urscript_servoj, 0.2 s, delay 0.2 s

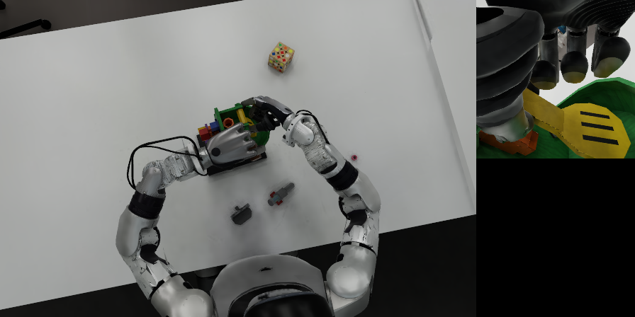R joints -51 -41 35 2 15 35 26, 385 -16 188, -12 82 -55, -99 -15 0, 21, tips -7 -81 131, -9 -116 132, 2 -77 89, 16 -82 84, 33 -86 75. L joints -56 42 -37 11 24 -43 -10, 305 -24 218, 10 -55 -83, 13 -82 56, 21, tips -5 79 133, -6 113 132, 3 80 84, 18 83 80, 32 84 73. Camera 136 38 864, 24 -4 -97, -17 -99 0
servoj([-0.8861, -0.7101, 0.6102, 0.0389, 0.2591, 0.6094, 0.4502]) # right
rq_move(193) # right
set_thumb([-0.007, -0.081, 0.131]) # right
set_index([-0.009, -0.116, 0.132]) # right
set_middle([0.002, -0.077, 0.089]) # right
set_ring([0.016, -0.082, 0.084]) # right
set_little([0.033, -0.086, 0.075]) # right
servoj([-0.9699, 0.7382, -0.6385, 0.1943, 0.4127, -0.7493, -0.1729]) # left
rq_move(194) # left
set_thumb([-0.005, 0.079, 0.133]) # left
set_index([-0.006, 0.113, 0.132]) # left
set_middle([0.003, 0.080, 0.084]) # left
set_ring([0.018, 0.083, 0.080]) # left
set_little([0.032, 0.084, 0.073]) # left

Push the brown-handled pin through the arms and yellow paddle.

rq_move(241) # right
set_thumb([-0.008, -0.081, 0.132]) # right
servoj([-1.0787, 0.7287, -0.6923, 0.2836, 0.3500, -0.7832, -0.2927]) # left
rq_move(239) # left
set_thumb([-0.005, 0.078, 0.133]) # left
